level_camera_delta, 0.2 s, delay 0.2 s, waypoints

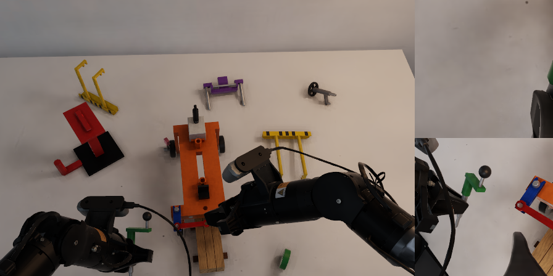R 19 597 231, -69 71 15, 63 48 61, 31. L -143 695 182, 25 96 13, 97 -23 -12, 9. Camera 813, 0 84 54, 100 0 0

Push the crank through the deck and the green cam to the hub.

R472498496482492511499 L521469517518522496491
